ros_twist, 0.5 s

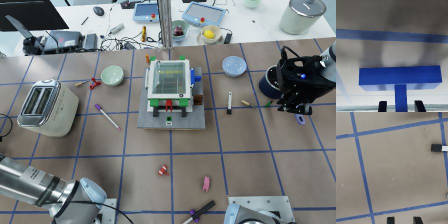R 400 -368 333, 0 0 -100, 99 -15 0, 20. L 238 892 41, -85 -16 -50, 19 -98 0, 28. Camera 182 -28 795, 41 4 -91, -2 -100 -6

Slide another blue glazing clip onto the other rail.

right_twist: {linear: {x: 0.000, y: 0.000, z: 0.000}, angular: {x: 0.00, y: 0.00, z: 0.00}}
right_gripper: {position: 0.020}
left_twist: {linear: {x: 0.002, y: 0.001, z: 0.001}, angular: {x: 0.00, y: 0.00, z: 0.02}}
left_gripper: {position: 0.000}
